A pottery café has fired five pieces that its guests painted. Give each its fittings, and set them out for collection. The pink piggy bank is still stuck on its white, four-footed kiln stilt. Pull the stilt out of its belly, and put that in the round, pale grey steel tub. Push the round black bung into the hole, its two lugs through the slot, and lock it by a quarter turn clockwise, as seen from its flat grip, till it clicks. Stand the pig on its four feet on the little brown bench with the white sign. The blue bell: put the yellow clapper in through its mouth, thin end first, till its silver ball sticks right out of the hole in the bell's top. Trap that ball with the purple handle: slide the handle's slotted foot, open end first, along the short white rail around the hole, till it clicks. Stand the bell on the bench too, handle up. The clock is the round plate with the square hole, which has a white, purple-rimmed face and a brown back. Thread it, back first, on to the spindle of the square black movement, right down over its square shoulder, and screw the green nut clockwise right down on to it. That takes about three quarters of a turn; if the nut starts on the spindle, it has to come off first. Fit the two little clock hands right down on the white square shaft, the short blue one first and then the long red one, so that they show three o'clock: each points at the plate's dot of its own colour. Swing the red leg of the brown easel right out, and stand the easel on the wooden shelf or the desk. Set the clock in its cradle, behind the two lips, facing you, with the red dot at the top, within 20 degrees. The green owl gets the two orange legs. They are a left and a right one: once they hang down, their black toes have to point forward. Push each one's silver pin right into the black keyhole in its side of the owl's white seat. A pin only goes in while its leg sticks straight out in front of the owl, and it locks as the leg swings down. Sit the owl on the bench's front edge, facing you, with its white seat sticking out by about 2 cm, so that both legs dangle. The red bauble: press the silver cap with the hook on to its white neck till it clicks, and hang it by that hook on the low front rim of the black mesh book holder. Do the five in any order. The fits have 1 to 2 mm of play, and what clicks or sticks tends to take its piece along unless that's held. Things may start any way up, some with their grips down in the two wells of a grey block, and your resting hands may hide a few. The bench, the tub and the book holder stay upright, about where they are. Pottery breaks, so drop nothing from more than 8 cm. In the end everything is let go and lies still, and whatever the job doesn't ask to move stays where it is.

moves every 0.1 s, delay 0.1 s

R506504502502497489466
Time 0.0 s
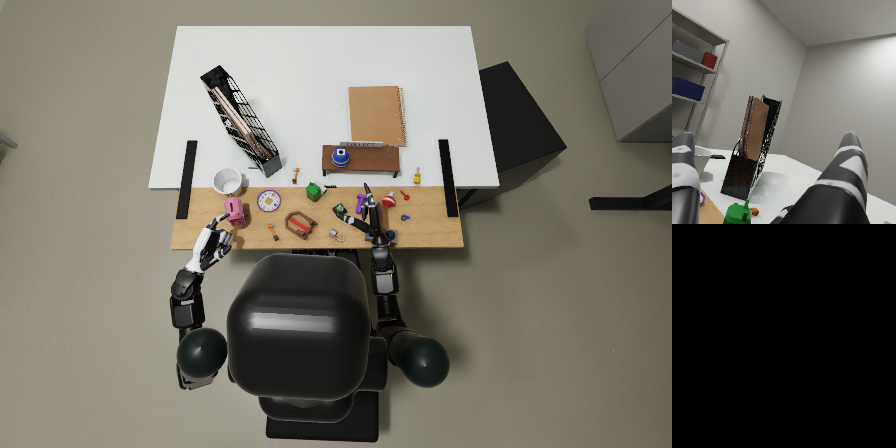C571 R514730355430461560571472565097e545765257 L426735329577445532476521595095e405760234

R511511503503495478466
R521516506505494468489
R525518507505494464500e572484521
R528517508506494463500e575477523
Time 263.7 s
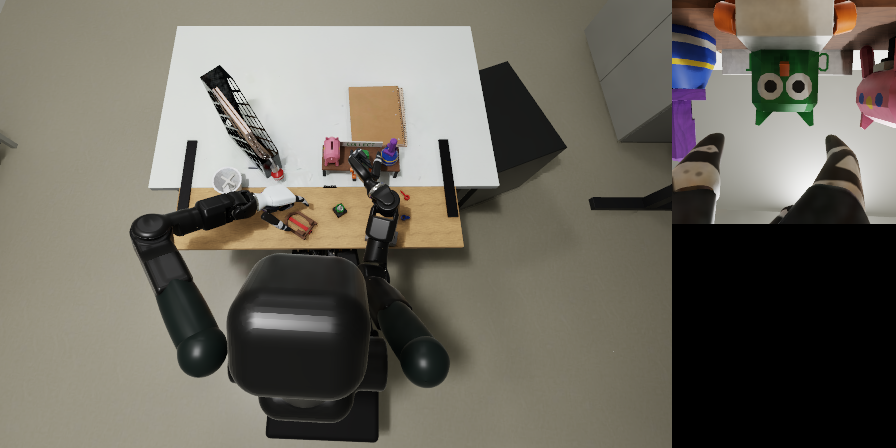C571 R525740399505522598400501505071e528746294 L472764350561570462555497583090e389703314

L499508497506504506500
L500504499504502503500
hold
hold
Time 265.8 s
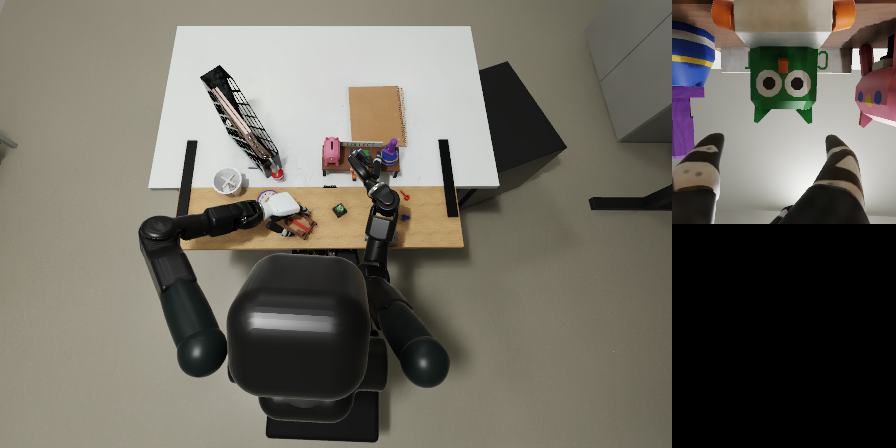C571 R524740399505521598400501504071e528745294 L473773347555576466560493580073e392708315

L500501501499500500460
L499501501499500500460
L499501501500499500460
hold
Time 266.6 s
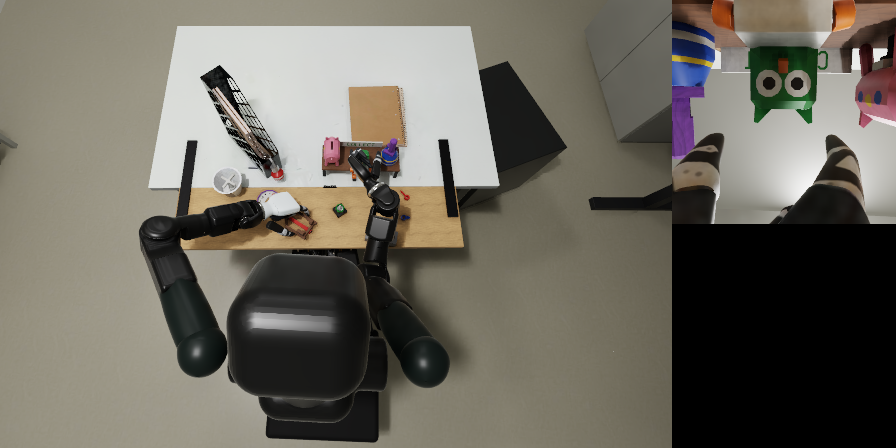C571 R524740399505521598400501504071e528746294 L473774348555576466559493580072e391707315

R498488488517498482460 L496458502499500498490
R497491481520497478477 L487448505493499486490
R497496478521497476500 L480447510488497475490
R498497477522497475500 L477460511485494473490
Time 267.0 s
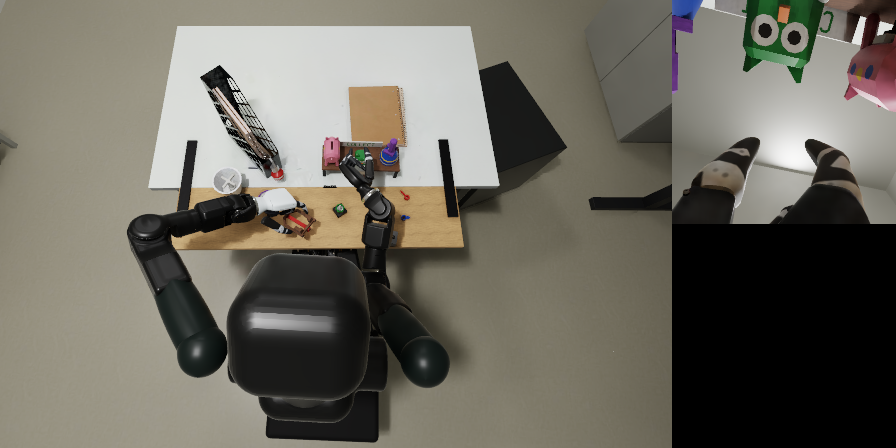C571 R518731393500491600405531502033e530751288 L471756347567560456558493581072e387705312

R499499477522497475500e533520477 L481471508484493473490
R499499478522497475500e538517481 L489476506483492472490e505595453
R502500479523497474500 L495476504480489467490
R503499479523497474500 L499475501477487461490
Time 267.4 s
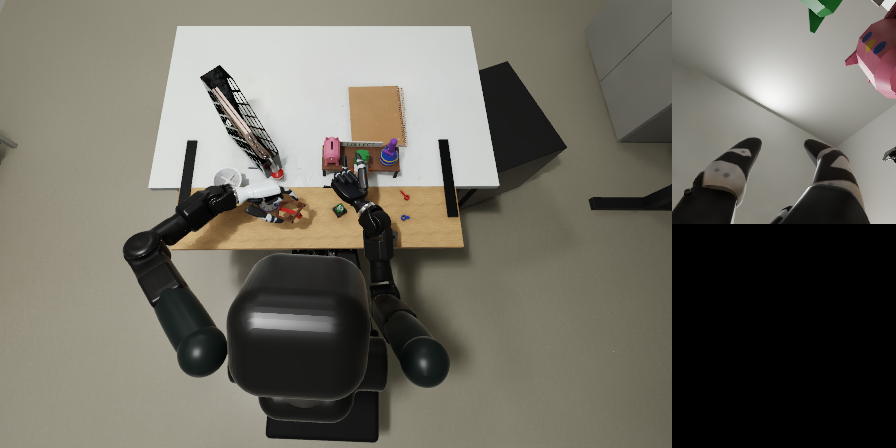C571 R513727385487465593419558511033e539756281 L466747351582534453551495586072e383715304

R499499479523496474500 L499478501477485461490
R498497480523496474500e550499499 L505487500479486468490e522553466
R497496481523496474500e554494504 L512488500481487472490e526549468
R503496483524497473500 L519484499482486471490
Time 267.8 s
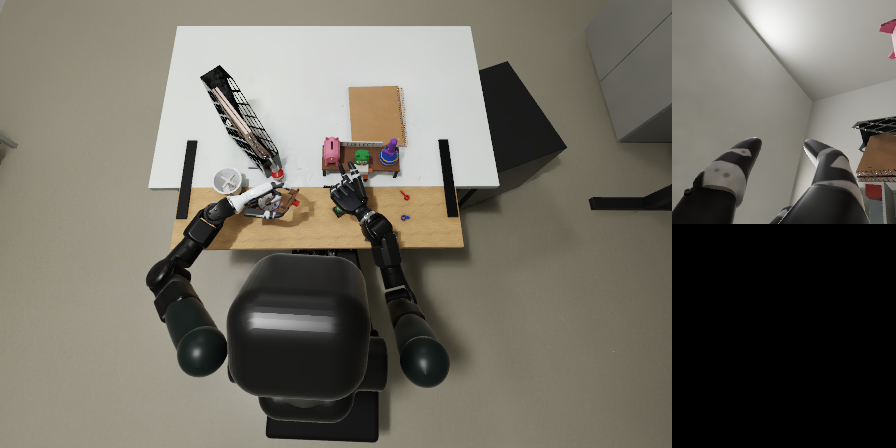C571 R508724376464445575443577529033e552757278 L467738353593480469532504595072e389737292

R505495484525497473500 L521487499482485472490
R498495482525496474500 L524489497483486475490
R496495482524495474500e546479514 L526490497483486476490e543536470
R495495482524495474500e547474517 L526492496486489479490e545532474
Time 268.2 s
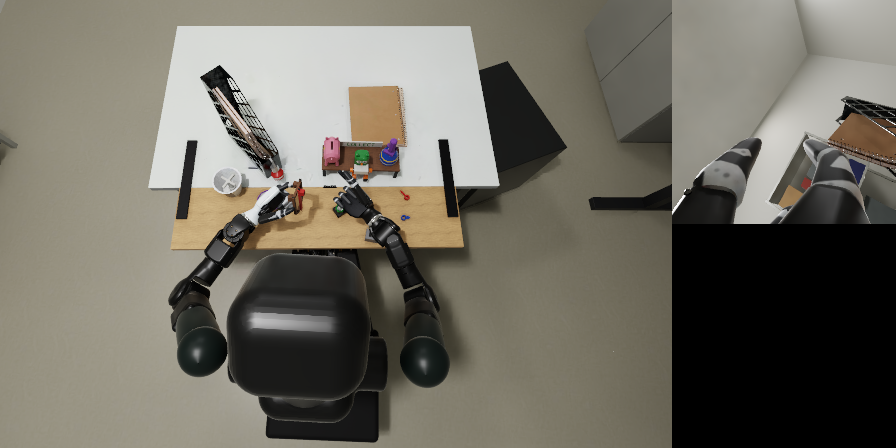C571 R505723368439442553471579554033e567754280 L475734354583445500514521597072e400751281

R502492485526496473500 L524492496489490481490
R503492485526496474500 L521495497492493487490
R497495482525495474500 L519497497494495491490
R496496483524496475500e532468517 L511497498497498495490
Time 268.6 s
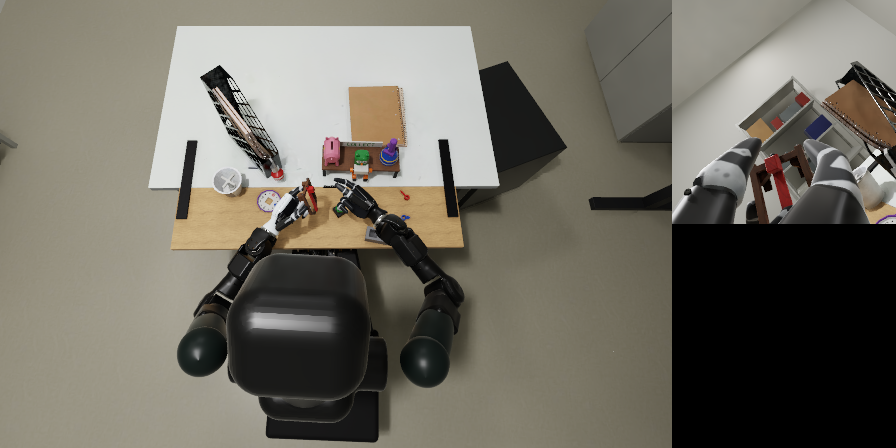C571 R501723360415456531495564577032e581745285 L483732353569431520507534594072e414760273

R496496484523496476500e530465519 L505496498
R498496491520497479500 L501496499
R496495496517498484500 L501497500
R488497499509499491500 L500497500
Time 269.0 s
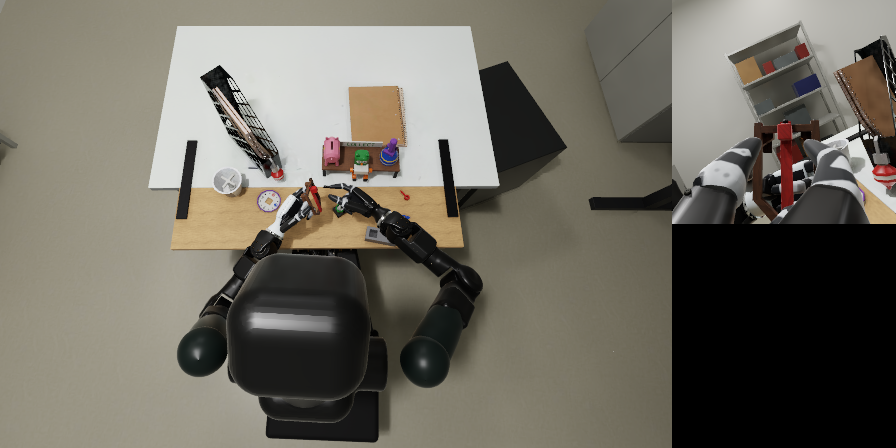C571 R498723354403481515508536593032e589735291 L485732353567429522507536593072e417761272

R484495502502500498500e494490515 L500498500
R488496502e495493511 L500498500
R495495502
R500496502
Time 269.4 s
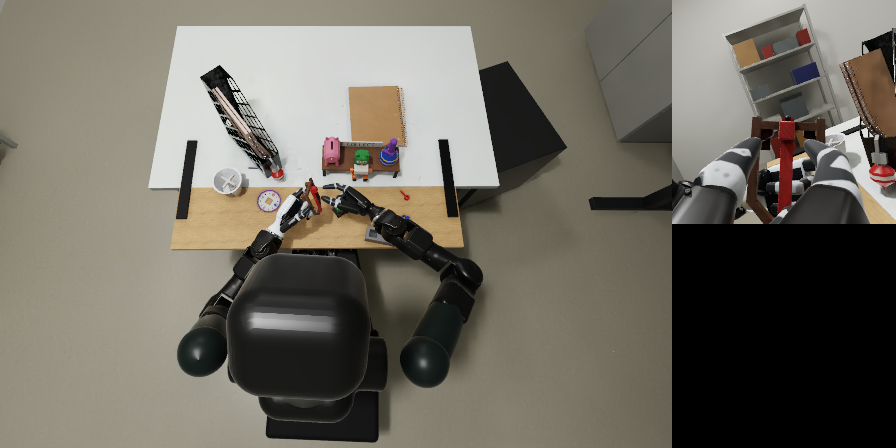C571 R493723354402484514508534594032e589732294 L485732353567429522507536593072e417761272

hold
hold
R501499502
hold
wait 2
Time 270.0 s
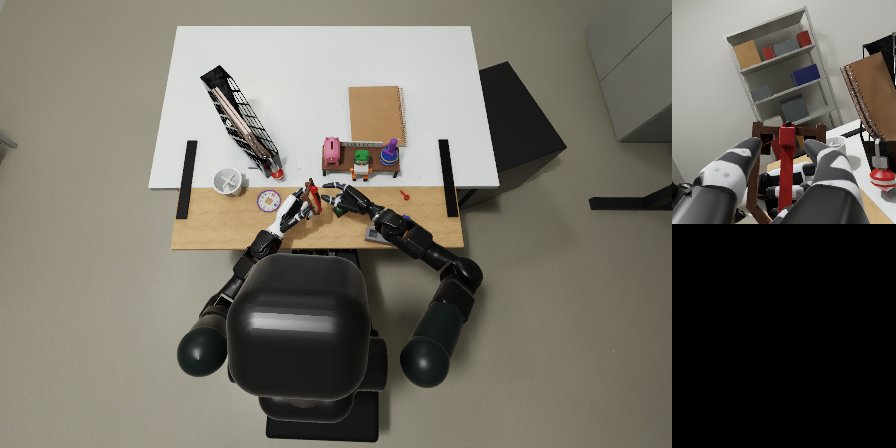C571 R493722354402483514508534594032e588732295 L485732353567429522507536593072e417761272

hold
R494500500
R490500501499501500500
R488499500
R489499499499500500500e496493509
R490499499e498491510
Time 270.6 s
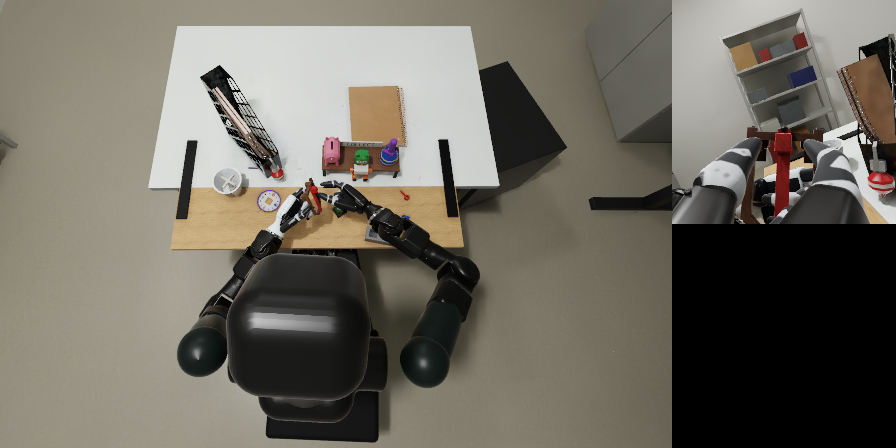C571 R491722355403483517510535593032e587732296 L485732353567429522507536593072e417761272

R492497500500500499500
R493496503
R493498503500501500500
R495500501
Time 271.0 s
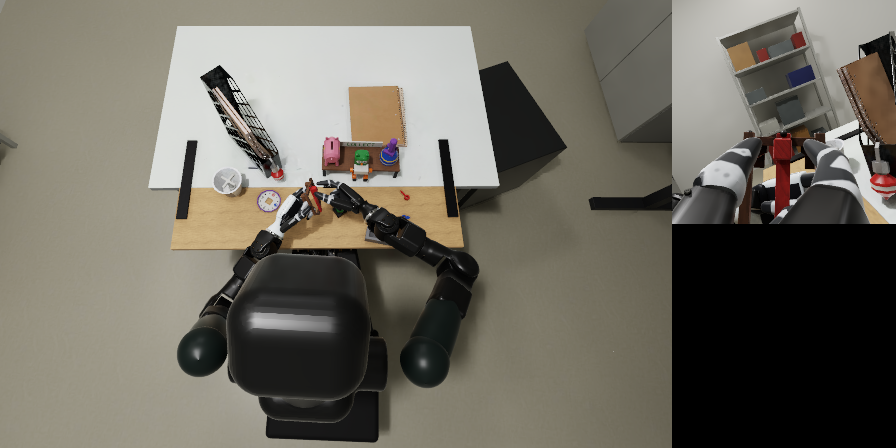C571 R488721356403483518511536593032e586730299 L485732353567429522507536593072e417761272

R497501499e500496503
R498501499e501496503
hold
hold
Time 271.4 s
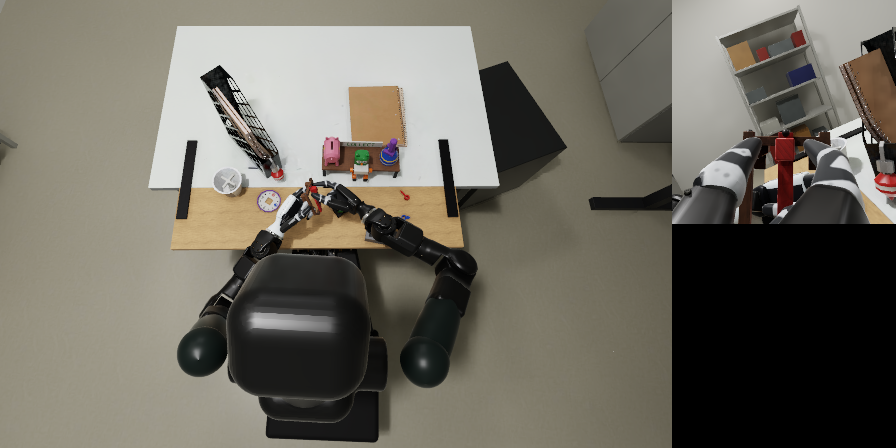C571 R486722355403484517510537592032e585730299 L485732353567429522507536593072e417761272

hold
hold
R500500500500500500471
R500500500500500500471
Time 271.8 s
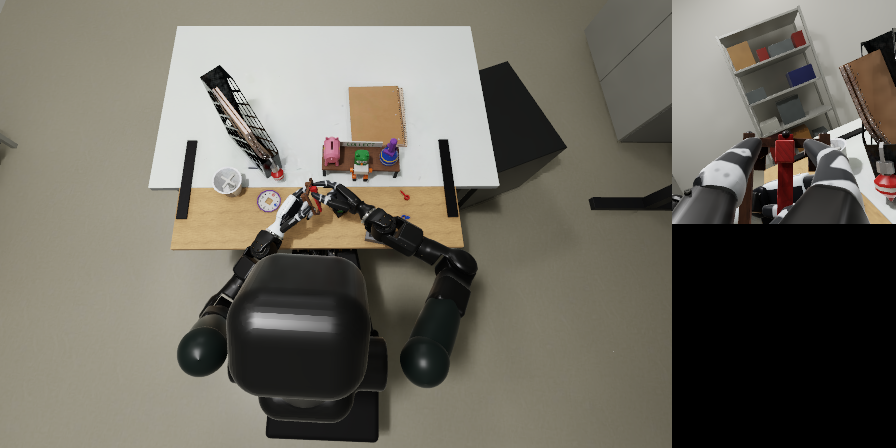C571 R486722355403484517510536593023e585730300 L485732353567429522507536593072e417761272

R500500500500500500493
R500500500500500500493
R500500500500500500493
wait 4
R506499499502502507493 L498501501500498498490
R512498499503505513493 L496501501499497496490
R515502497502506516493 L497503500499498495490
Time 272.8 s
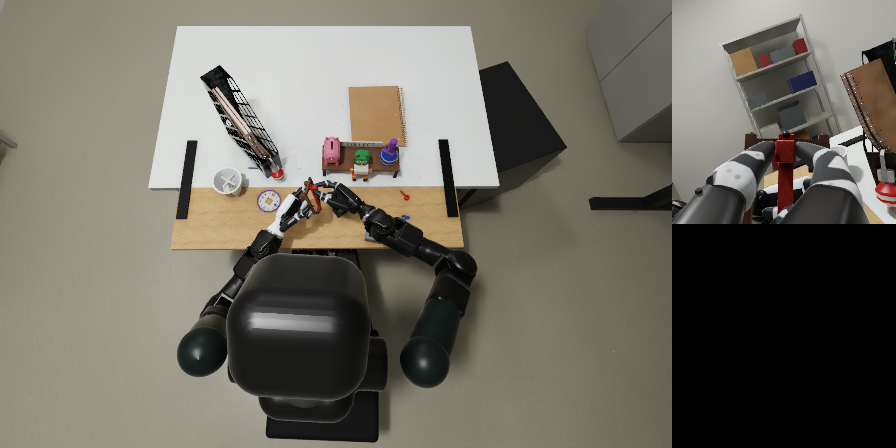C571 R488719355405474519509534594013e584733297 L484730353564427522507534594072e418762271

R515507497500507516493 L497506499498498495490
R515508497500507516493 L498507500497498494490
R514508496501507517493 L498506500498498494490
R508507497500504510493 L499504500499498496490
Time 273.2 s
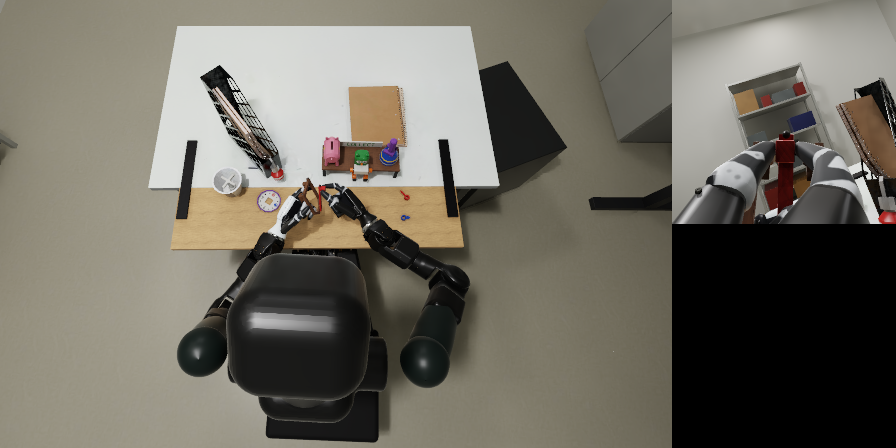C571 R494719354416453526510533594013e581742289 L484731353559423525507535593072e420763270

R506508497499503508493 L499504500498499497490
R507505497500503510493e481525475 L498502500499498496490
R509505498501504510493e477528472 L497502500499498496490
R503510497498503507493 L499504500
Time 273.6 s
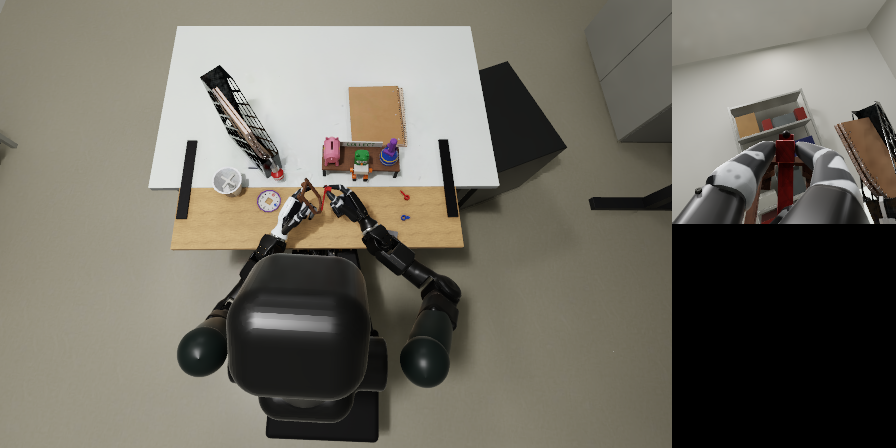C571 R497719354422444527510531595013e578748284 L483732353555421526507536593072e422764268

R502510496498503506493 L499504499499499498490
R504507497500503507493 L499501499500499497490
R506506497500503509493e475519477 L499501500500499496490
R506506497500503508493e472520475 L498501500499499496490e512503493
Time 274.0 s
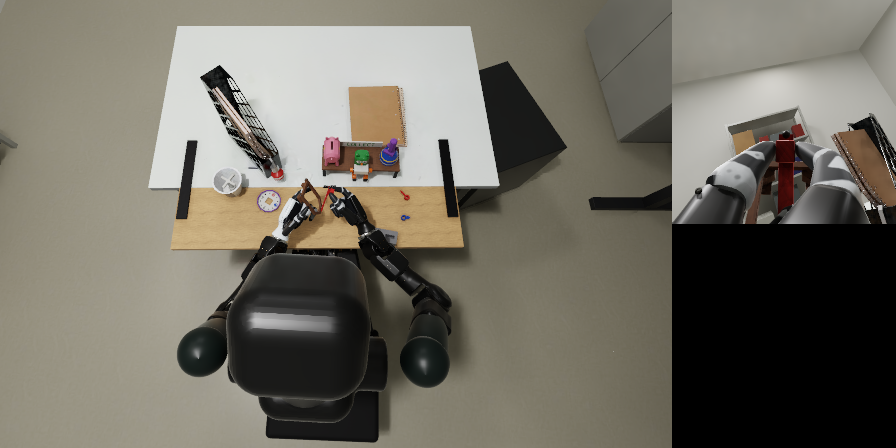C571 R499721353428437529511531594013e572754278 L483733353553420528507536593071e424764267

R503506498498503506493 L498502500e510503494
R500504498498501503493 L497503500
R499503497 L498503502499499500460
R496499494 L497504504499498501479
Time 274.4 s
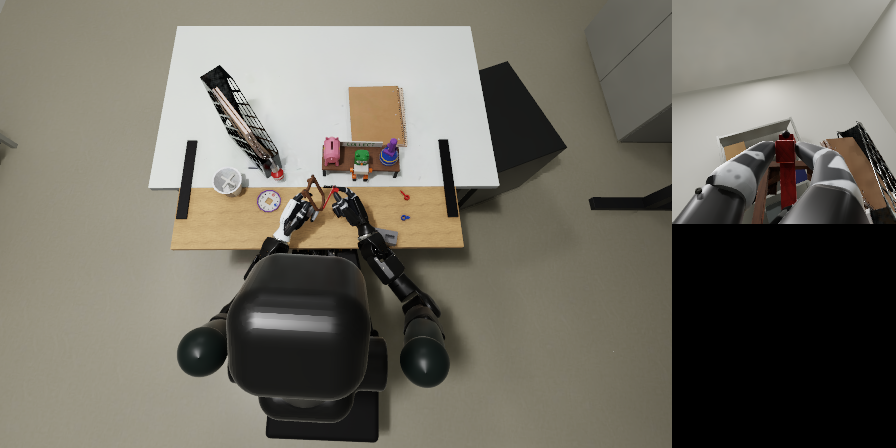C571 R502723355433434535515534593013e566758273 L483731351550417526509535593013e426765266

R495498493502497501493 L498504504498499501493
R500500500500500500493 L500500500500500500500
R500500500500500500493 L500500500500500500500
R499500498
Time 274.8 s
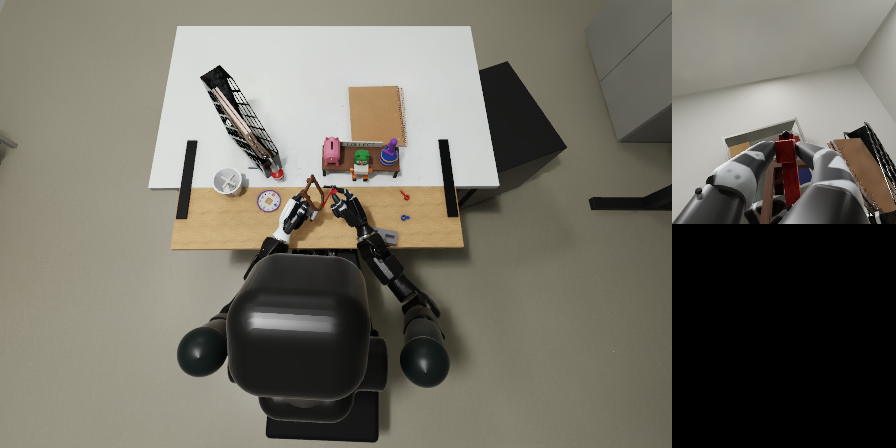C571 R501722354433433532513532594013e565758273 L483733353550419529507537593000e426765266

R499500499
hold
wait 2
L490502503502504503540
L481504506505507507540
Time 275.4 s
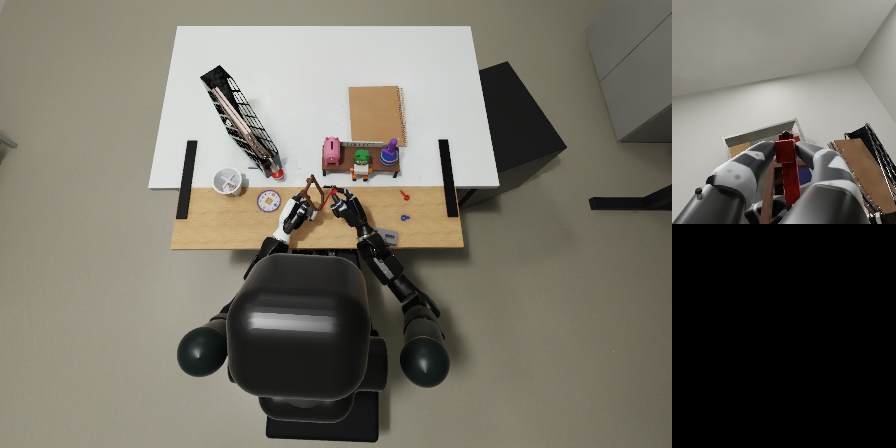C571 R501722353433433532513532594013e565758273 L483734352551419527509537592014e424764267

L483506510507511513540
L493505510509515516540
L498507510509515515540
L499509509508513512527
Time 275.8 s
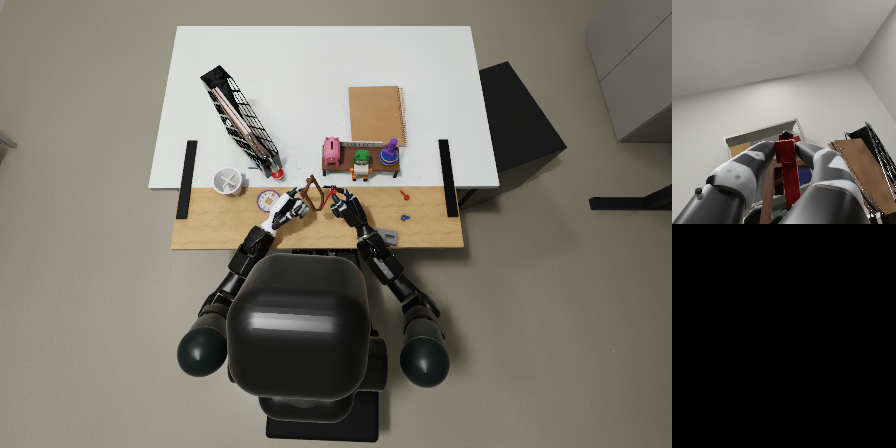C571 R501722353433433532512532594013e565758273 L479737355566426511519530593067e416760274

L499509508505509508512e500492520
L500508507504505506505e506496513
L500503505502502502500
L502500502
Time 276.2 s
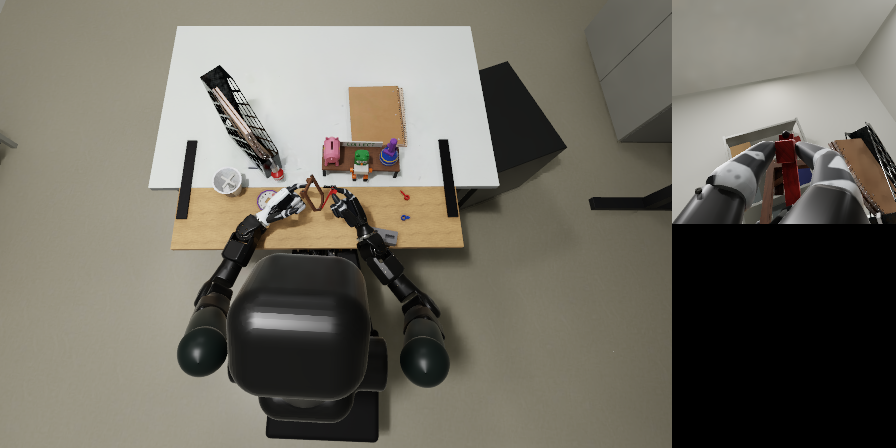C571 R500722353433433532512532594013e565758273 L478741357575434498526526593085e413757282

L502498500
L502498499
L501499499
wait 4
L510490499
L518482499501499499500
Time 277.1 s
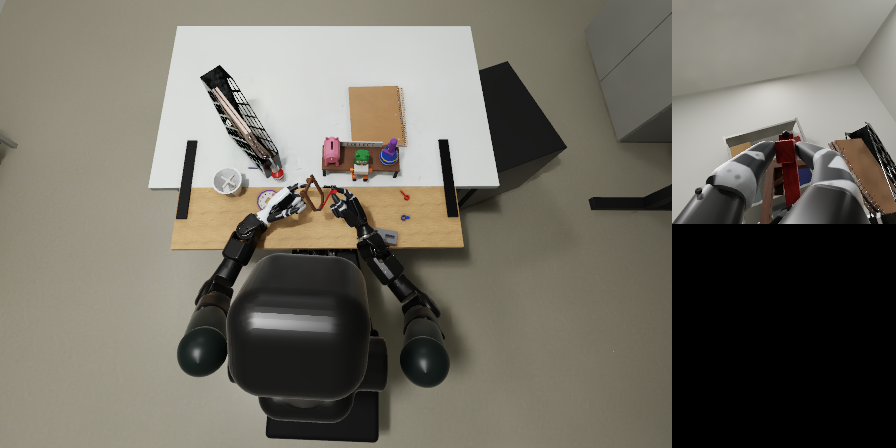C571 R500722353433433532512532594013e565758273 L479740357575434497527526593085e414756283

L520481498
L519485497
L513492498
L508495498
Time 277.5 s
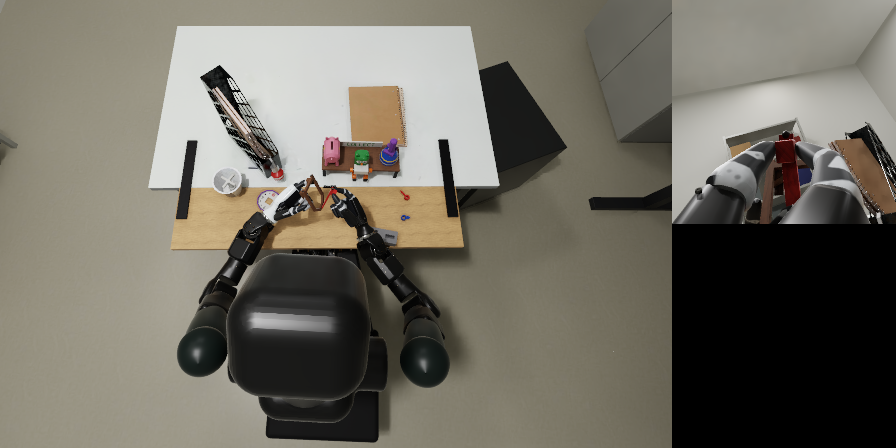C571 R500722353433433532512532594013e565758273 L485734357574433497526525593085e417757283

L504498500499500501460
L502500500499500501460
L501501500500500501460
L500501500500500501460
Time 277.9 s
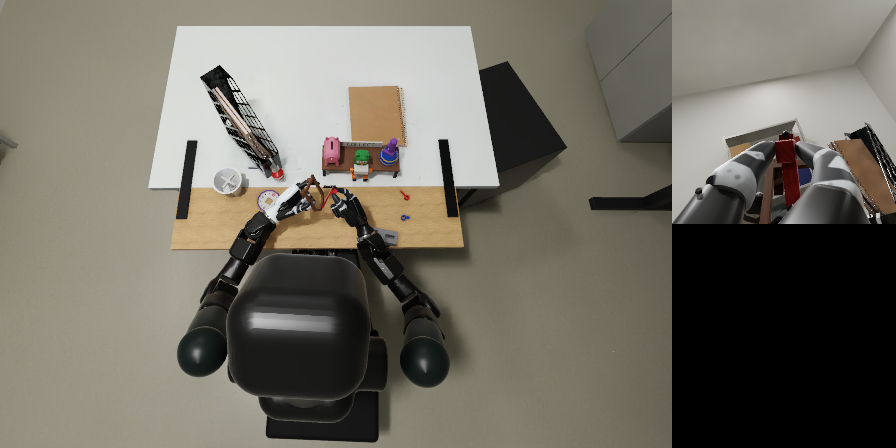C571 R501722353433433532513532594013e565758273 L486733357574433497526525593073e417757283

L500501500500500501460
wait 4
R500500500500500500531
R500500500500500500531
R500500500500500500516
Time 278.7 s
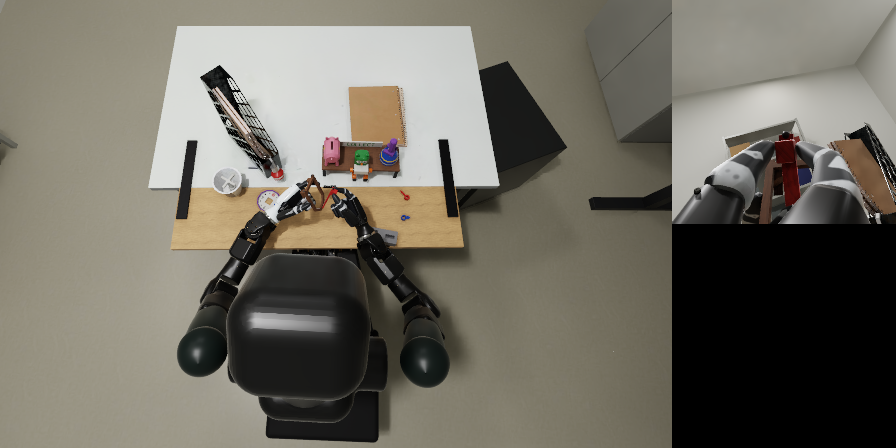C571 R501722353433433532513532594021e565758273 L487733357574433497526525593073e417757283

R500500500500500500506
hold
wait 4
R504483511
R508465522501501499500
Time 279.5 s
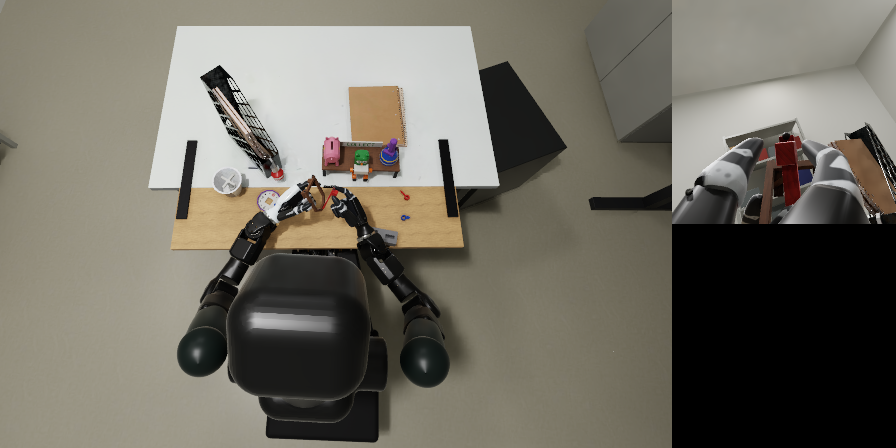C571 R500722354433433532512533594029e566757274 L487733356575433497526525593073e417757283

R529457519509507489500
R548460511516513479500e544479511
R560470506518516474500e555477500 L507504501506495509490
R561479503517516474500 L513507502512490519490
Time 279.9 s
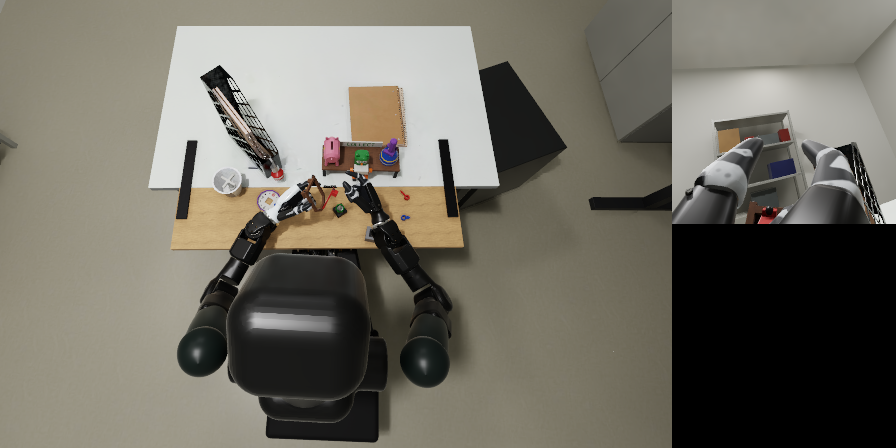C571 R511707358426441532526518595029e575752278 L487734357576435497524525594073e417757284

R552484501514514477500 L519507501517491524490
R547485502512513481500 L522506500520493527490
R534489501508509486500 L523506501522494528490
R525491501506507490500 L524505501523495527490
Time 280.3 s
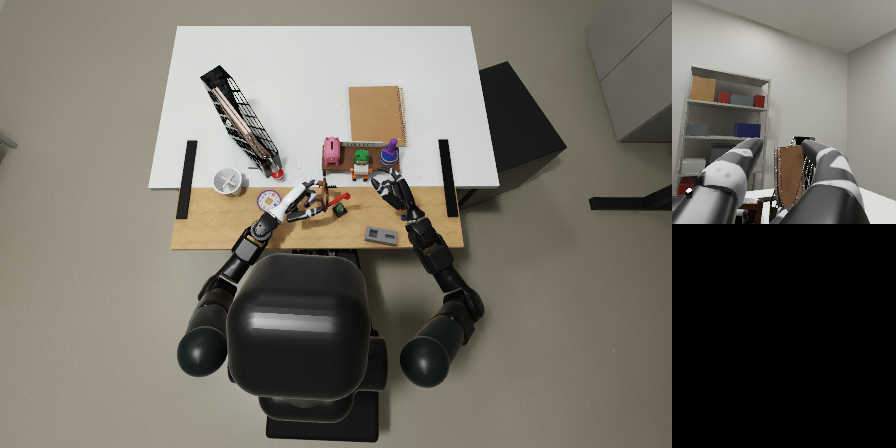C571 R531701358417459537545490589029e593743275 L496739357596472496504500600073e416755287

R514495501504504494500 L524505501523497526490
R507497501502502498500 L525505501524498526490
R503498501 L526505501525500526490
R502498501 L527505501525501525490
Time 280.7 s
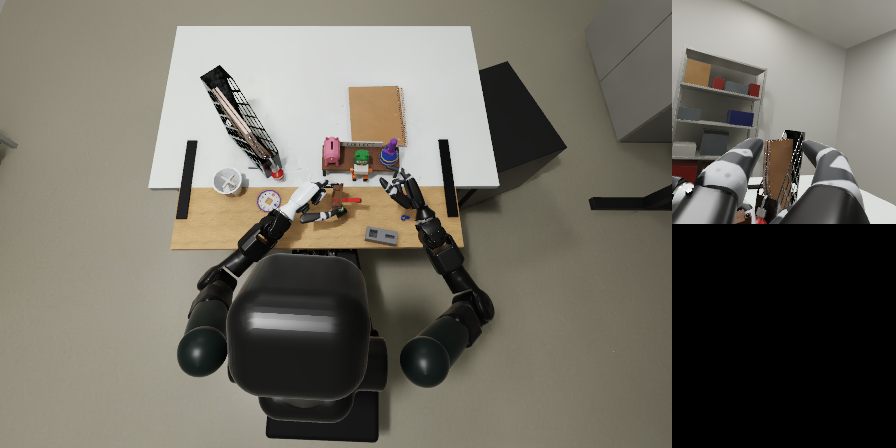C571 R534701358416462538546486588029e597740274 L504742358600506497505470595073e417752292

R501498501 L526505501525503525490e511489520
R501498501 L526506501525504525490e513488520
R501498500 L527507500525506524490
L527507500525507525490
